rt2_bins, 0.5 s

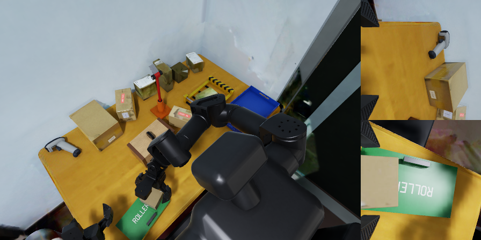R 267 132 69, -13 31 -94, 93 36 -1, 108. L 376 348 142, 79 -21 -58, -26 -97 -1, 108. Camera 21 188 1002, 41 -38 -83, -68 -73 0

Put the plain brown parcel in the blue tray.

0 128 128 126 128 128 127 146 128 128 128 128 128 128 0
